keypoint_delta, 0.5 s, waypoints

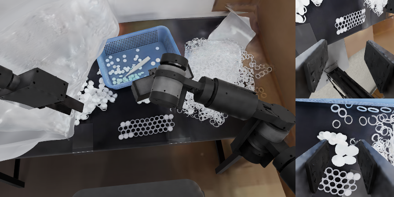R 25 785 402, -10 96 27, 93 -1 37, 32. L -197 679 299, 62 78 -3, 77 -62 -12, 42. Camera 868, 0 90 43, 100 0 0

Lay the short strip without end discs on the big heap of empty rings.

R593483552573496536517496490 L500500500497503501504497500
